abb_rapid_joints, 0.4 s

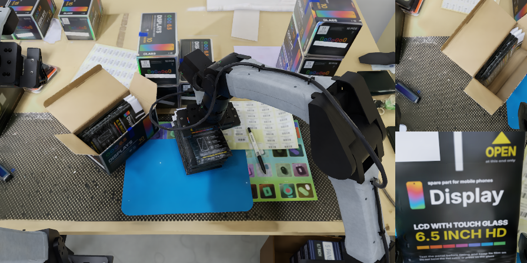R joints 43 124 101 -55 0 24, 343 9 62, 15 15 -98, 32 -94 -10, 98. L joints 13 76 98 -83 5 11, 273 358 313, 48 2 -88, 2 -100 -1, 98. Camera -129 24 731, 57 0 -82, 2 -100 1
T_ROB_R: MoveAbsJ [42.9,124.3,100.9,-54.5,-0.4,24.4], vmax, fine, tool0;
T_ROB_R: g_MoveTo 98.2;
T_ROB_L: MoveAbsJ [13.3,76.3,98.0,-83.4,5.2,10.6], vmax, fine, tool0;
T_ROB_L: g_MoveTo 98.2;

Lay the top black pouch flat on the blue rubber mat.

T_ROB_R: MoveAbsJ [43.0,124.5,100.9,-54.8,-0.6,24.5], vmax, fine, tool0;
T_ROB_R: g_MoveTo 86.3;
